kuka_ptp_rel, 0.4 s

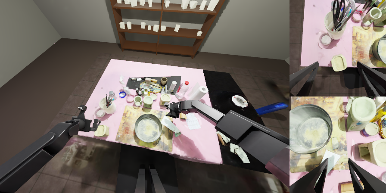R joints -20 33 51 -71 -17 42 26, 449 -155 125, 10 49 -87, 97 -24 -2, 53. L joints -26 -50 -13 108 46 15 -40, 356 361 220, 44 -8 -89, -13 -99 2, 100. Torso joints 0. Base. Camera 219 24 776, 50 0 -87, 0 -100 0

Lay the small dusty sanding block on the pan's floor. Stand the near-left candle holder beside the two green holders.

R: PTP_REL {A1 -2.73, A2 -1.72, A3 3.16, A4 4.96, A5 4.88, A6 3.15, A7 -6.22}
R: GRIP(54.3)
L: PTP_REL {A1 -8.54, A2 0.00, A3 1.30, A4 1.38, A5 -1.76, A6 0.48, A7 6.81}
L: GRIP(99.8)
